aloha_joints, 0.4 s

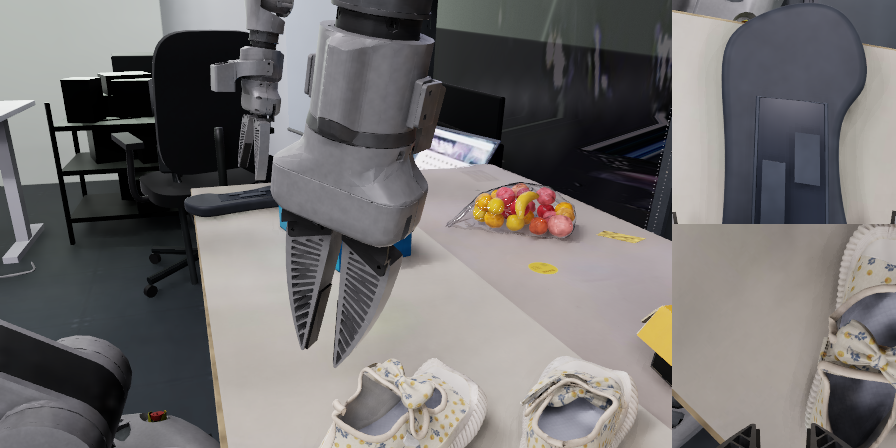R joints 85 -60 -146 -104 63 -61 52, 421 -331 121, -11 15 -98, 76 -63 -18, 23. L joints -87 70 158 -96 8 -56 -60, 362 390 80, -14 -5 -99, -31 95 0, 103. Camera 372 -697 358, 14 93 -35, 99 -15 0
[-1.513, 1.222, 2.751, -1.669, 0.142, -0.982, -1.041, 0.86, 1.479, -1.052, -2.556, -1.809, 1.098, -1.063, 0.903, 0.19]

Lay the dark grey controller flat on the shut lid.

[-1.513, 1.222, 2.751, -1.669, 0.141, -0.982, -1.041, 0.87, 1.715, -1.141, -2.686, -1.994, 1.030, -1.171, 0.985, 0.20]
